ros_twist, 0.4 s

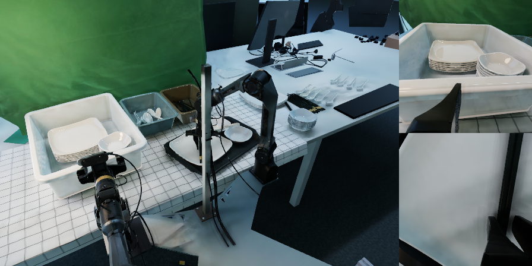R 243 -141 31, 1 4 -100, -45 -89 -4, 28. L 183 289 159, 98 -7 -19, -6 -100 4, 100. Camera -569 300 772, 72 -38 -59, -47 -88 0

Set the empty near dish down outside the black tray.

right_twist: {linear: {x: -0.002, y: -0.004, z: 0.045}, angular: {x: -0.02, y: 0.00, z: 0.03}}
right_gripper: {position: 0.028}
left_twist: {linear: {x: 0.000, y: 0.000, z: 0.000}, angular: {x: 0.00, y: 0.00, z: 0.00}}
left_gripper: {position: 0.100}
